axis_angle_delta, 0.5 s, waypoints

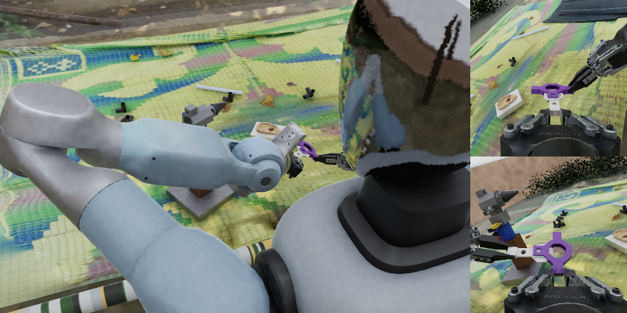R 477 -195 145, 67 68 -31, 57 -73 -37, 16. L 462 -118 185, 58 -57 -58, -81 -43 -39, 15. Camera -243 272 883, 71 -24 -66, -32 -95 0

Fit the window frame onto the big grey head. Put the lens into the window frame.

right position: 0.0 0.0 0.0; gripper: 0.0
left position: 0.9 -0.9 -0.5; rotation: 0.63 -0.61 0.48 0.1; gripper: 0.0
